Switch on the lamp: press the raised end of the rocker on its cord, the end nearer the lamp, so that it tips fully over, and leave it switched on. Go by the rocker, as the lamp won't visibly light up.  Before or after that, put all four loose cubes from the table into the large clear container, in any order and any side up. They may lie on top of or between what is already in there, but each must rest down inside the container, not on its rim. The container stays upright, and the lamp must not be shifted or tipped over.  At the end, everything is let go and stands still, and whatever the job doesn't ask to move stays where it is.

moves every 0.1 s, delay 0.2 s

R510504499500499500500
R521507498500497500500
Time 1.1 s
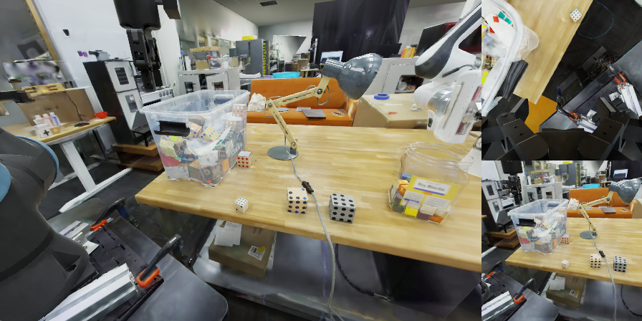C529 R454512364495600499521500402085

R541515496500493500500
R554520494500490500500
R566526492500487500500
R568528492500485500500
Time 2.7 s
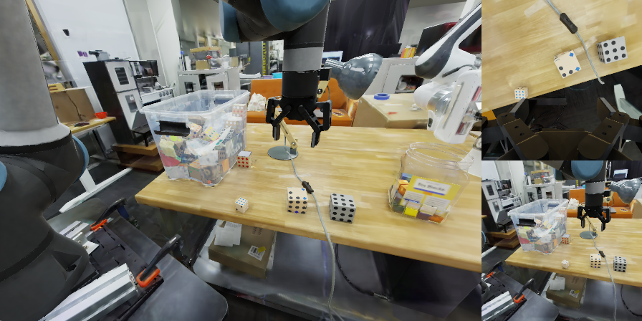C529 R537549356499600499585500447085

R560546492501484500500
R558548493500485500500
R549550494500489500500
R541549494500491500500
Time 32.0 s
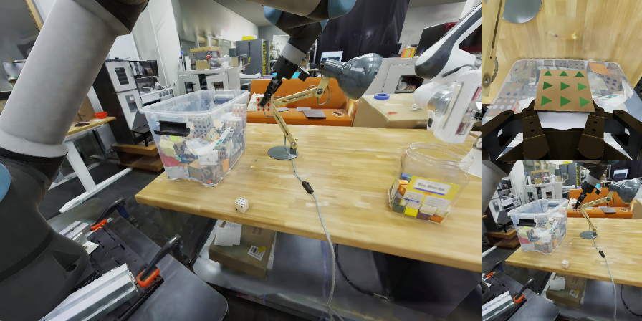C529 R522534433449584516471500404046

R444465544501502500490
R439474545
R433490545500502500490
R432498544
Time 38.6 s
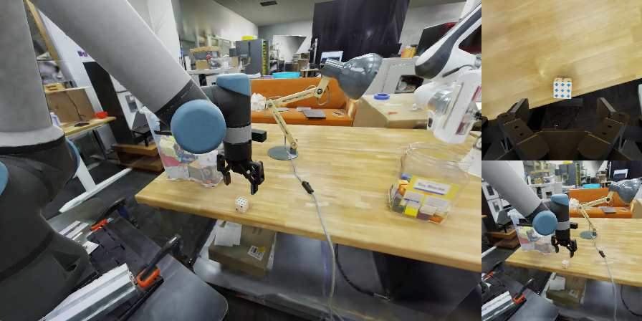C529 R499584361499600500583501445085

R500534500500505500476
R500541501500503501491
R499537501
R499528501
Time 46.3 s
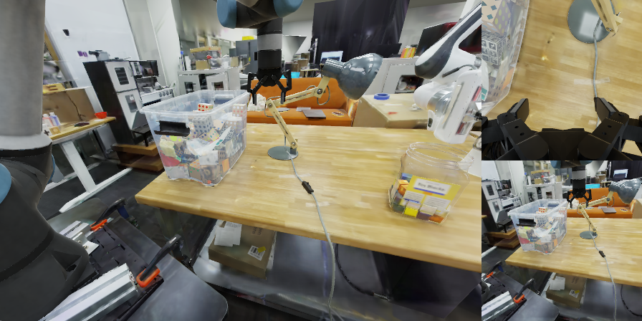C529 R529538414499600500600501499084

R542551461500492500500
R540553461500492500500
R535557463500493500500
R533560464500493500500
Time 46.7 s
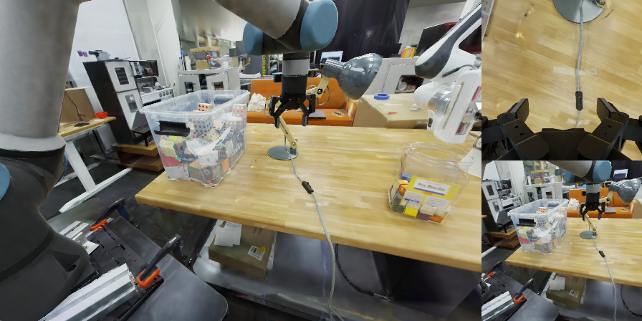C529 R545555400499600500599501510084

R526559468500495500500
R521555472500496500500
R513542481
R508532487
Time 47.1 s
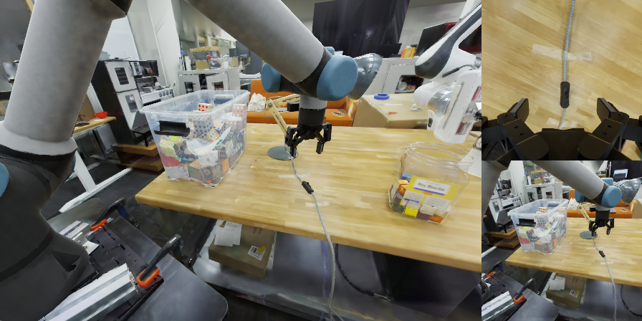C529 R555576388500600500598500518084

R503516493
R502507495
R501500497
R502500498
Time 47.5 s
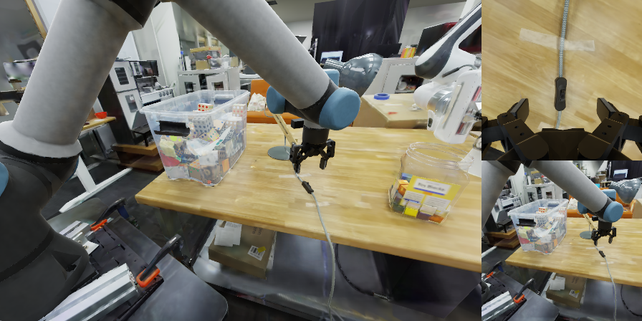C529 R558587385499600500598501520084

R502500498
R502500498
R501499498
hold
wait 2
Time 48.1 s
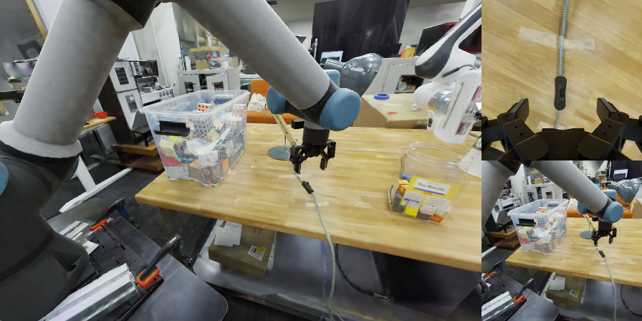C529 R558587384499600500598501519084

hold
R500501501500501500460
R500503503500501500460
R499507504500502500460
R499510506500502500460
R499511506500502500460
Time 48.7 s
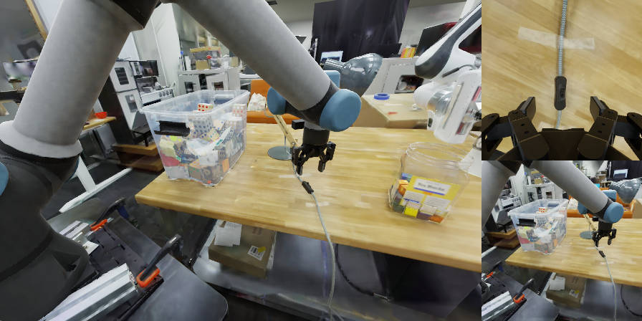C529 R558587384499600500598501518068

R499512506500501500460
R499511504500500500467
R499511504500500500484
R499509503
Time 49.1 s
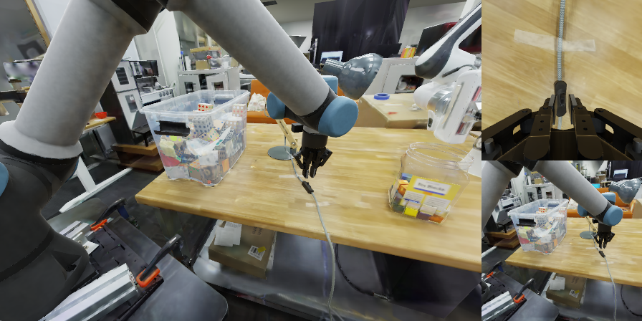C529 R558591385499600500599501516010

R499509503
R499507502
R499507502
R498505502
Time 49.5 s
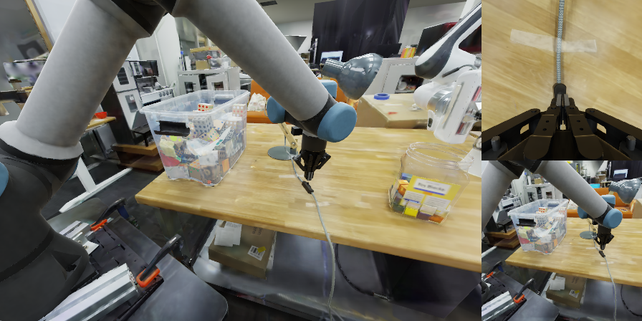C529 R558594386499600500599501516001

R498504502
R498502502
R499502502
R499502502
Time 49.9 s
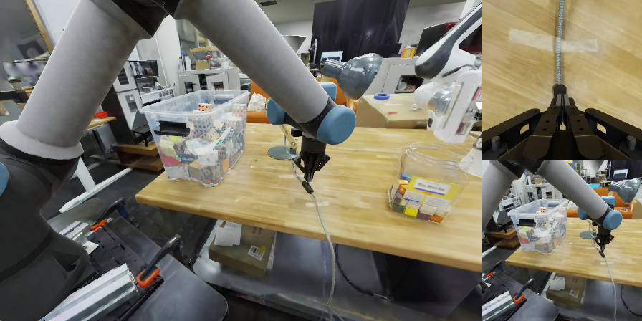C529 R558595386499600500599501516001

R499501502
hold
R500501501
R500502500
R500503500
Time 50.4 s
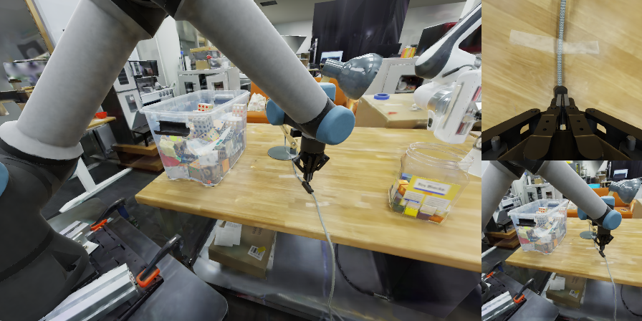C529 R558595386499600500599501516001

R500503500
R500503500
hold
hold
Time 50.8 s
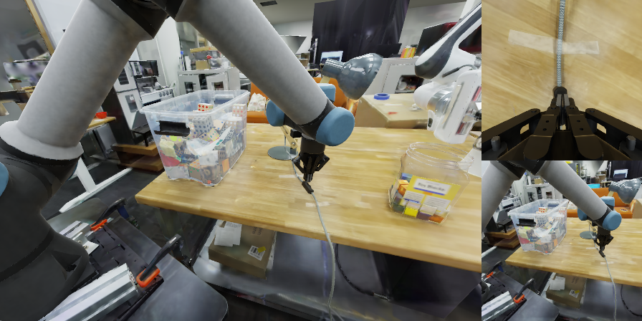C529 R558596386499600500599501516001

hold
R500487499500500500540
R500472498500500500540
R500463496500500500540
R501463494500500499540
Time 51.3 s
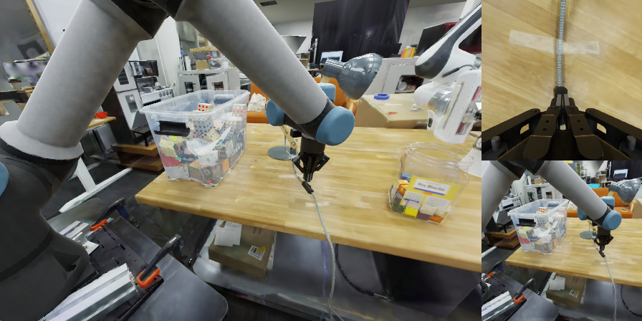C529 R558595386499600500599501516001

R502476495500500499540
R502486497500500499540
R502496498500500500531
R502497498500500500518
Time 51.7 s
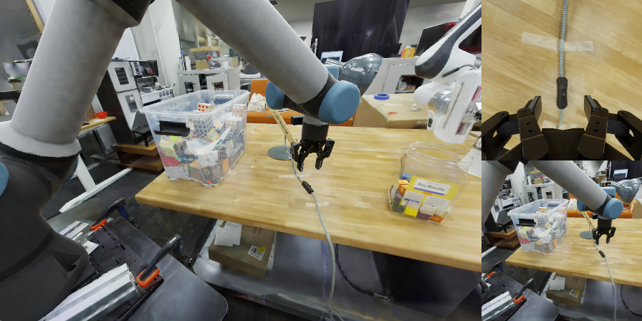C529 R557584385499600500599501517060

R502497498500500500505
R501497498
R501497498
R501498499
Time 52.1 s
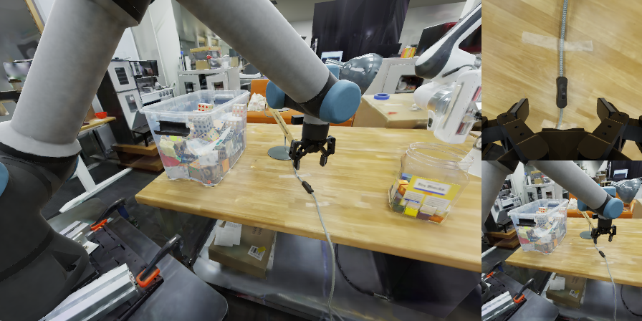C529 R557584385499600500599501517085

hold
hold
hold
hold
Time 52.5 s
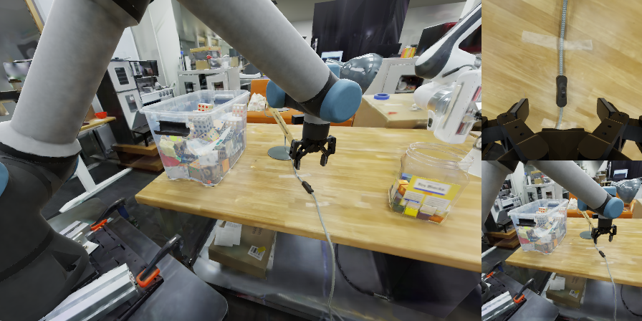C529 R557583385499600500599501517085

hold
hold
hold
hold
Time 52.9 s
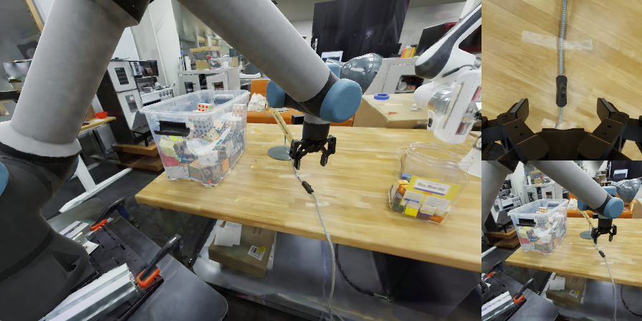C529 R557583385499600500599501517085

hold
hold
hold
hold
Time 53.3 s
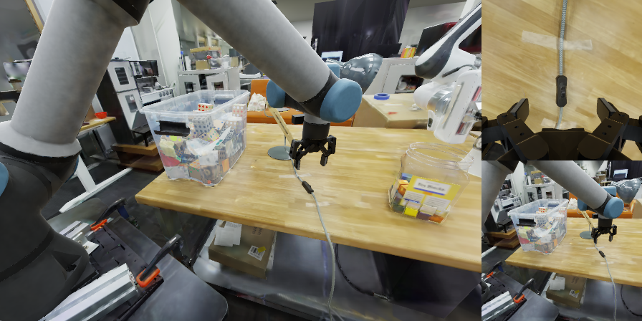C529 R558583385499600500599501517085

hold
hold
hold
hold
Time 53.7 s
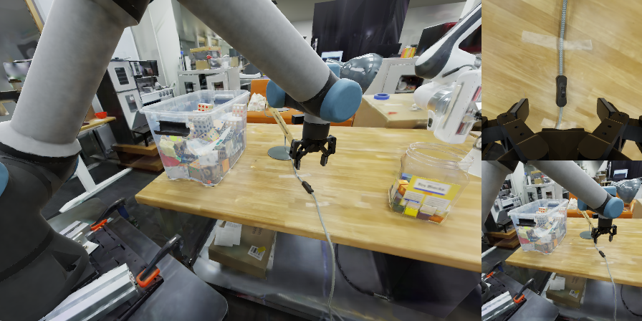C529 R558583385499600500599501517085

done
